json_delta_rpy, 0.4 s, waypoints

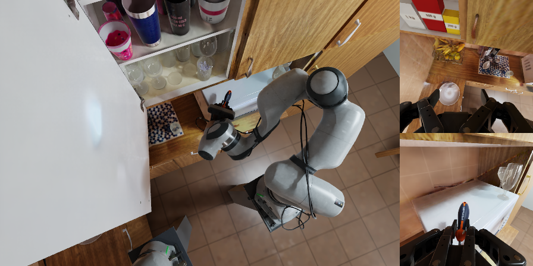R 475 -327 409, 59 -67 -45, -75 -66 0, 24. L 345 515 757, 49 -1 -87, 2 -100 2, 89. Camera 156 -5 1497, 22 -12 -97, -48 -88 0

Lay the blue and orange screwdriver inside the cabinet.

{"right": {"position": {"x": -18.2, "y": 115.5, "z": 90.4}, "rotation": {"roll": -0.3, "pitch": 0.2, "yaw": 13.6}, "grip": 0.00}}
